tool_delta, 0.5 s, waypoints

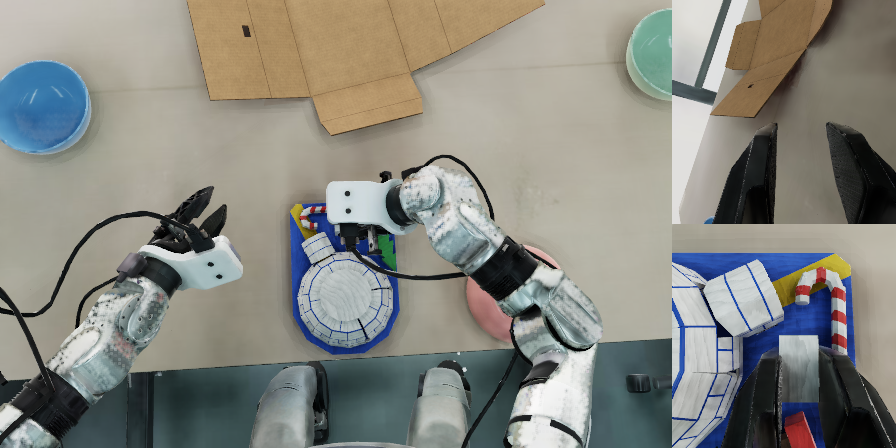R 12 780 175, -62 79 -3, -5 1 100, 18. L -143 708 185, 43 37 82, 37 76 -54, 28. Camera 826, 0 98 22, 100 0 0

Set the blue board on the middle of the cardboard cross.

R493503482496500504482 L500500500500500500499
